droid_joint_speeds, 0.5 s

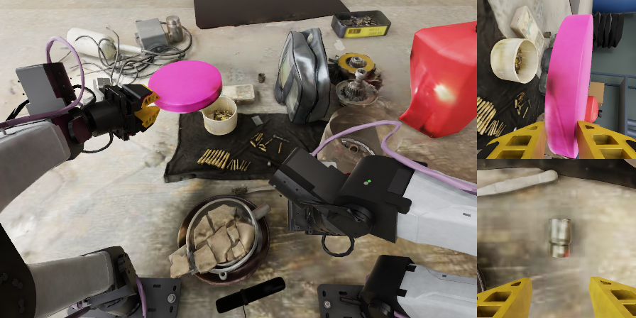R joints 54 56 32 -53 20 52, 147 -120 65, 41 -1 -91, -1 -100 1, 44. L joints 19 68 36 0 54 -63, 333 203 188, 73 -60 -31, 24 -19 95, 23. Camera -82 3 548, 60 4 -80, 4 -100 -2

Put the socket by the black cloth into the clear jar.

[0.06, 0.00, -0.05, 0.04, 0.04, 0.07, 0.52, 0.00, 0.00, 0.00, 0.00, 0.00, 0.00, 1.00]
